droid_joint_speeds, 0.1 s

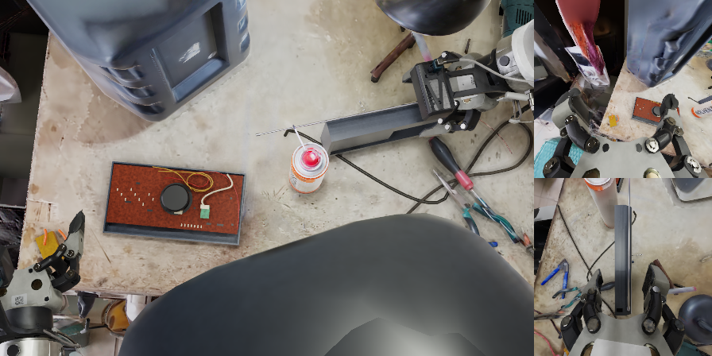R joints -28 -15 5 -89 -59 -53 -5, 357 -292 128, 8 67 -74, 99 -12 0, 74. L joints 127 -79 -92 -136 79 -3 -16, 355 235 264, 95 -15 -27, -15 -99 2, 120. Camera 173 -3 1079, 17 -6 -98, -33 -94 0

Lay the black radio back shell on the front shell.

[-0.05, -0.07, -0.03, 0.06, -0.06, 0.08, -0.05, 0.39, 0.00, 0.00, 0.00, 0.00, 0.00, 0.00, 0.00, 0.00]
